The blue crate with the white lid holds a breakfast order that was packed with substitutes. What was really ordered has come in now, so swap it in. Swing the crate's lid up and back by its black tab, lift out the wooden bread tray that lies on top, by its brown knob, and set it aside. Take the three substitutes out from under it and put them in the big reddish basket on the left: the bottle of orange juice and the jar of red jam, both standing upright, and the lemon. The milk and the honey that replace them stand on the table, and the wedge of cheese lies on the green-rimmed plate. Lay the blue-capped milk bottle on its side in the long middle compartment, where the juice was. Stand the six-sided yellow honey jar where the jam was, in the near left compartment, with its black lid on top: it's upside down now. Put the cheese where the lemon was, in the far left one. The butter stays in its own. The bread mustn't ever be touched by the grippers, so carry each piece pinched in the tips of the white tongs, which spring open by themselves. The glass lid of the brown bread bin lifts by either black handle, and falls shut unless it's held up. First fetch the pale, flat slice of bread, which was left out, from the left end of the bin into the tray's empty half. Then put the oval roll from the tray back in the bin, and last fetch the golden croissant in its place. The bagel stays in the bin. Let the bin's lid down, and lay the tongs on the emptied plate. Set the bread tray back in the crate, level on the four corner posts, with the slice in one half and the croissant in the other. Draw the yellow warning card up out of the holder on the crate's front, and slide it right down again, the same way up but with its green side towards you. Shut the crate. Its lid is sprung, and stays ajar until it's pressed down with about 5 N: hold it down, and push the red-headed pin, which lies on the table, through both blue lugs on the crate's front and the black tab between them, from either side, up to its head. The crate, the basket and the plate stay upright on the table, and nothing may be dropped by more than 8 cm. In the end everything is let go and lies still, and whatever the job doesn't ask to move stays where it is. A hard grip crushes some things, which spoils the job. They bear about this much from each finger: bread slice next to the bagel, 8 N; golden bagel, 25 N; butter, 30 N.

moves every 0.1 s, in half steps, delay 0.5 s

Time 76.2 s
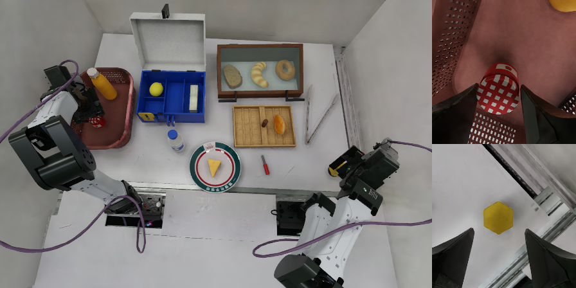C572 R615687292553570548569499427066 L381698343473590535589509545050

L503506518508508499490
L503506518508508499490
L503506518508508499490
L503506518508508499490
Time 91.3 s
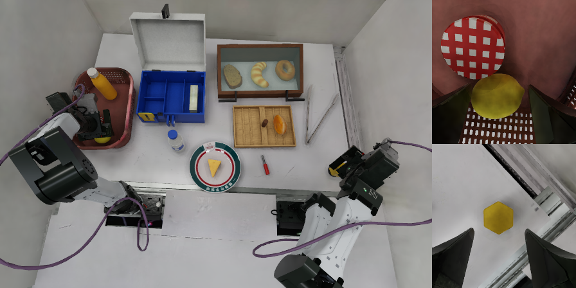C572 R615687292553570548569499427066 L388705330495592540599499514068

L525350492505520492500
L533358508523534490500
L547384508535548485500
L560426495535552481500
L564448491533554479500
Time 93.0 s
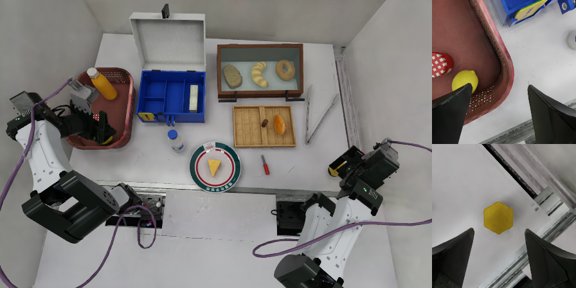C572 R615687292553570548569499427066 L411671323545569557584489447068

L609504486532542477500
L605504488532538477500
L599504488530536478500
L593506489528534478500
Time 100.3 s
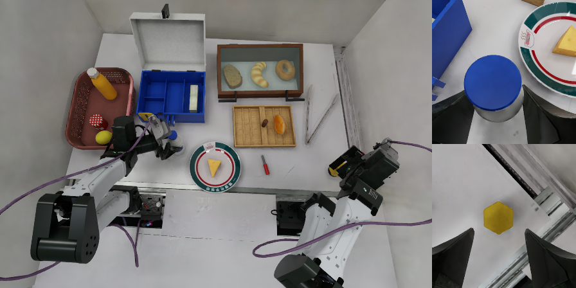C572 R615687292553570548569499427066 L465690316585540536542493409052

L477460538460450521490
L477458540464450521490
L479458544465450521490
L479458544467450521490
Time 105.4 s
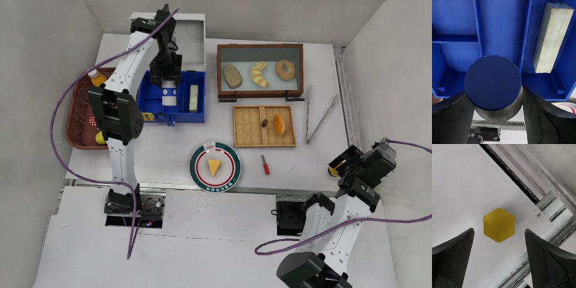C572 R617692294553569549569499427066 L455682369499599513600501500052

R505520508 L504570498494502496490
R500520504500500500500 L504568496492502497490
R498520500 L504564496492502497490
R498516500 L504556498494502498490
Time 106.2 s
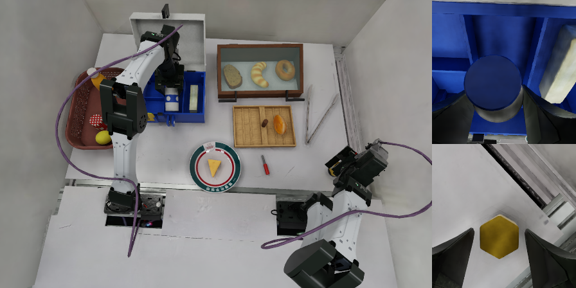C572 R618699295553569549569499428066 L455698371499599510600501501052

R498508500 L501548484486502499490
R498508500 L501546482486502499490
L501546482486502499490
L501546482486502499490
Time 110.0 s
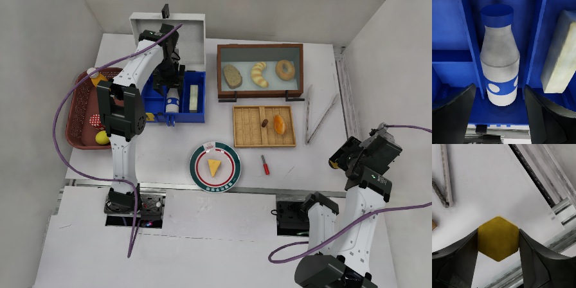C572 R608681303536575556582504443048 L454687368501599515600499496059

R383414571534486554490 L536458471472468450500
R383416569536492555490 L538458475474468448500
R387414573539496559490 L540460477472468448500
R387408575543500559490 L538460479472468448500
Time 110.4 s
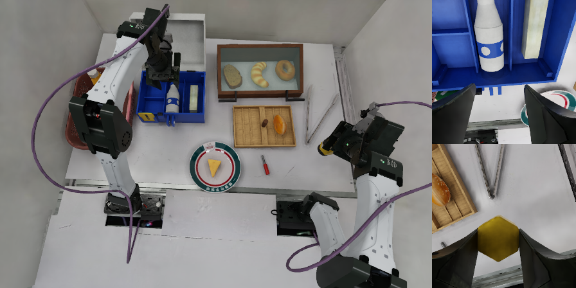C572 R594672313512576563591517463048 L457671362516597521599484501059

R387406575545500561490 L538456479472468448500
R387410571545500563490 L539454481474468446500
R385416567543500565490 L538452479474470446500
R387418563541500565490 L538452475472470446500
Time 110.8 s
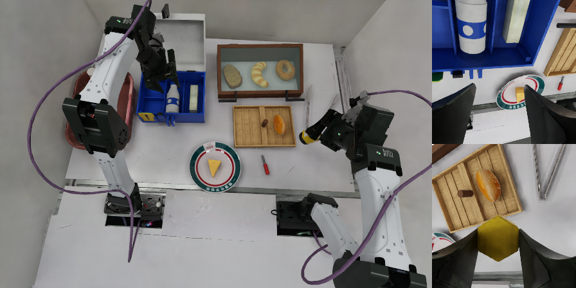C572 R577667320490572569586541470048 L459666359531594514592467519059

R384414559541498565490 L538446473474470446505
R386410557543500565490 L536438473476468446505
R392410551543500563490 L534430475480468443500
R397412546543502561490 L533428479482468443500
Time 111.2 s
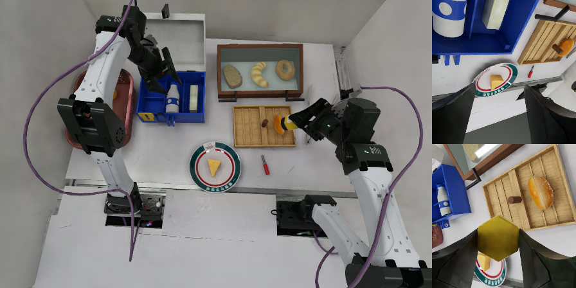C572 R558660329471555578570568478048 L462663357548587508578453540059

R407410541543504559490 L533430481482468443500
R413408537543504557490 L531434484482470445500
R416404535541504557490 L529438484482472449500
R420402530541504559490 L525442484484476453500
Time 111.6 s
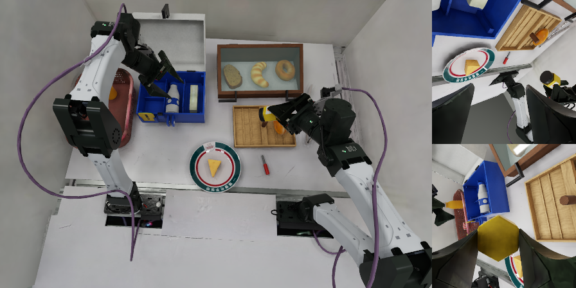C572 R541658333457542580553584485048 L465660353561579504563448557063

R422402528541504559490 L519448485489480459500
R423404522539504559490 L515454485493486464500
R425404520539504559490 L513458489498490472500
R427404518537504561490 L511462491500494476500
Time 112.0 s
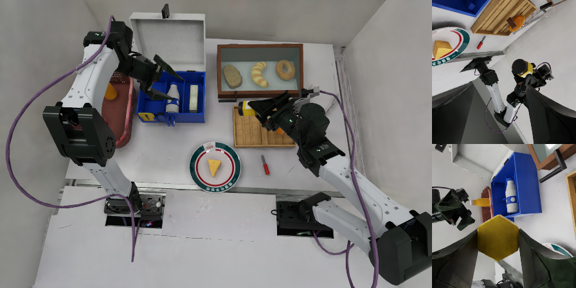C572 R526657337449527582534593491048 L467656350574567507543446572063

R429406518535504560490 L509466491500496480500
R429402520535502558490 L507470487500498480500
R437394519534502552490 L507472489503498482500
R445392518534502548490 L507472489503500484500
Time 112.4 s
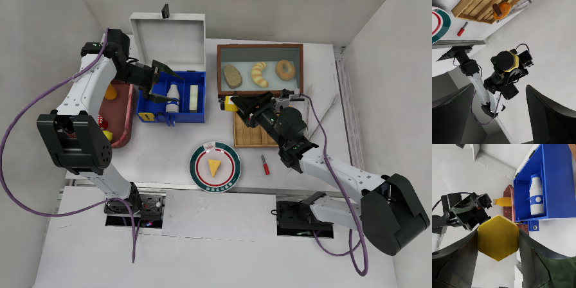C572 R511657340444513582517599496048 L469653348580560509530448580063

R463396513529502540490 L505472492505500484500
R473404510527502534490 L506470494505500484500
R483414507522502528490 L506470494505500486500
R486418505522500526490 L506472494505500486500
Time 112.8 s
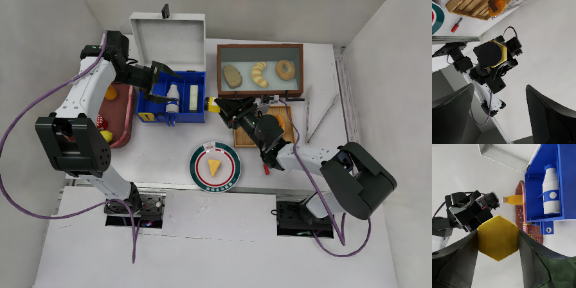C572 R498662342443504582503600498048 L469653347581558510527448581063

R492420505520500523490 L506474494505502488500
R496420502520500523490 L506482496503502490500
R498418502522500520490 L504490498501502492500
R498418502522500520490
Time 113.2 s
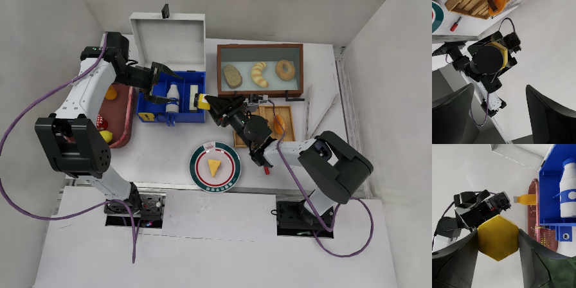C572 R492660343443496582495600501048 L469652347581557510526448581063

R498420502522502520490
R498420502520502521490
R500428500517500519490
R502444498513500513490
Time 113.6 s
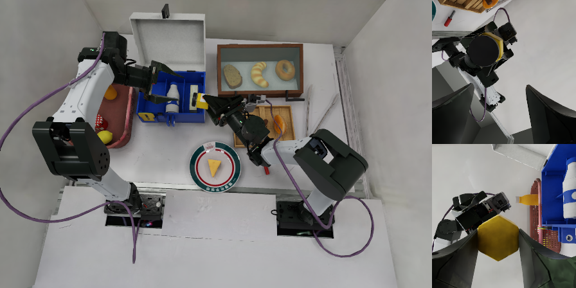C572 R491660344443496582494600501048 L470649346584553511524445580063

R504464498509500509490
R504476498506500506490
R504482498
R502488498
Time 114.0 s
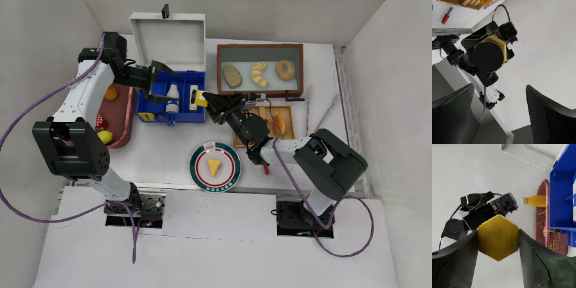C572 R490655344443489582489599506048 L470649346585551511523445580063

R502492500
R502496500
hold
hold
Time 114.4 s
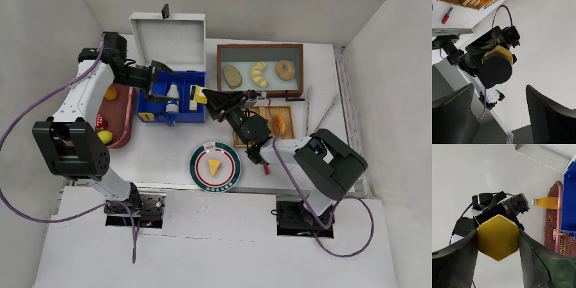C572 R491651344444483581485598510048 L470649346585551511523445580063

hold
hold
hold
L519506509502494502500
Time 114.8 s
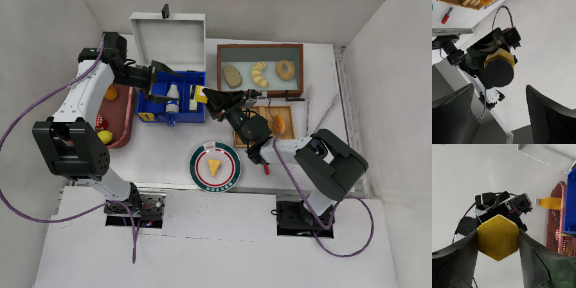C572 R491650344444482581484598510048 L470649346585551511523445580063

L537508517506488502500
L553510510506490502500
L562502501508494501500
L556496498508498501500
L546498498506500502500
L534500499
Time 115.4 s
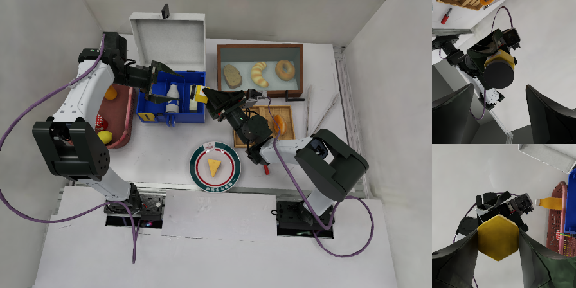C572 R491650344444482581484598511048 L471651347585552513520446582063

L530502500
L524502496
L522498494504502504500
L516494497506502504500
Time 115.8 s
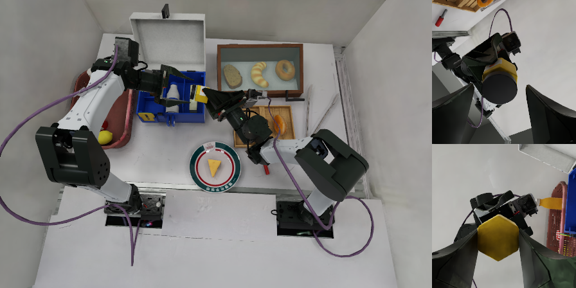C572 R491650344444482581484598511048 L479652345585551513520445581063

L512494499506502504500
L510492499506500502500
L508492501506500502500
L508492499506500502500
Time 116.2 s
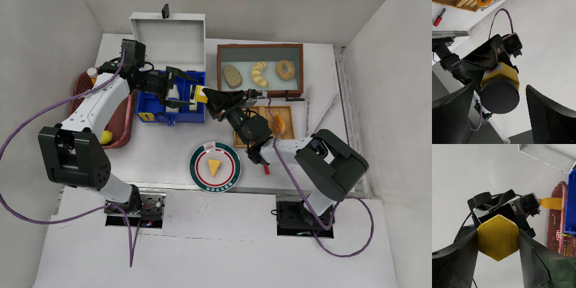C572 R491650344444482581484598511048 L482653344585552513521446582063

L508494499506502502500
L508494499506502502500
L506496500
L502498502
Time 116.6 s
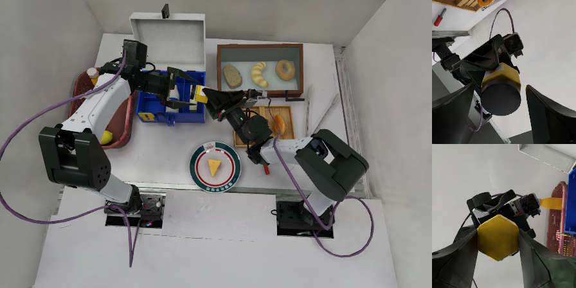C572 R491650344444482581484598511048 L482653344585552513521446582063

hold
hold
hold
hold
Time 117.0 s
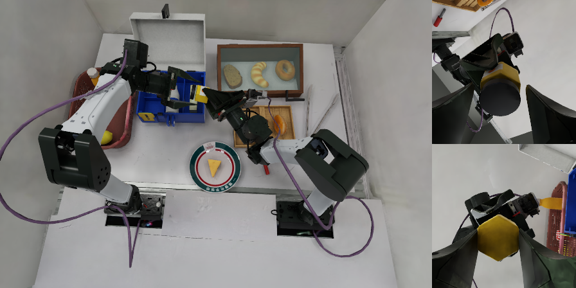C572 R491650344444482581484598511048 L483652344584552513522445581063

L500498502500500500460
L500498500500500500460
L500498502500500500460
L500498500500500500460
L500498500500500500460
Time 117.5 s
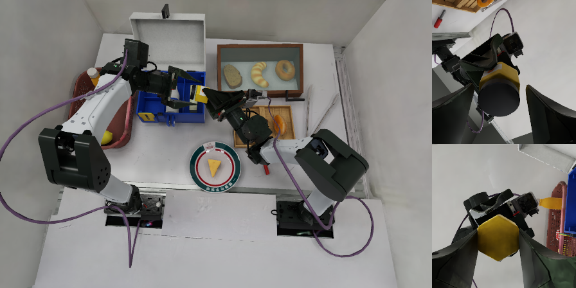C572 R491650344444483581485598510048 L483652344584552513522444580058

L500498500500500500460
R500500498500500500520
R500500498500500500520
R500500500500500500520
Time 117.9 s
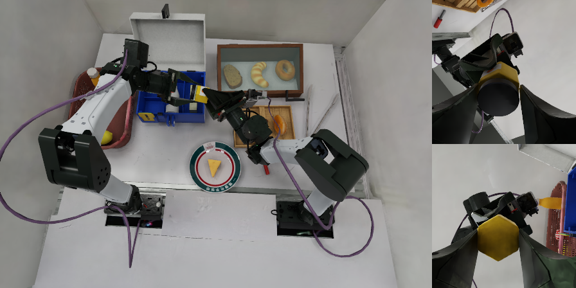C572 R491650344444483581485598510048 L483652344584552513522444580048

hold
L502496498
L502496498
L502496498
